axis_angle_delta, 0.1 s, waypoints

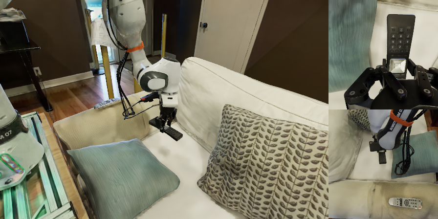R 541 -40 313, -4 -2 -100, 99 16 -4, 47. Camera 114 -491 843, 56 61 -56, 76 -65 5

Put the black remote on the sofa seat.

position: 1.4 -4.5 -4.8; rotation: 0.49 -0.82 0.29 2.4; gripper: 0.7
